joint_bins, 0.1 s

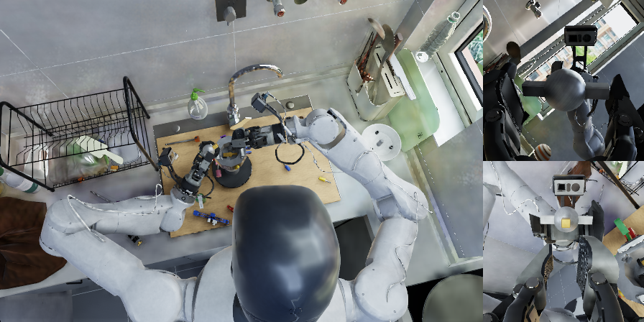R joints -13 -58 29 -90 35 -9 53, 412 83 351, -12 98 -18, 69 -5 -73, 23. L joints 168 32 -127 -121 -4 -40 81, 396 149 330, 66 -52 54, -64 -1 77, 79. Camera 50 48 1243, 32 1 -95, 1 -100 -1

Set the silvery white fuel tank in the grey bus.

128 122 126 129 125 130 124 52 128 128 128 128 128 128 128 79
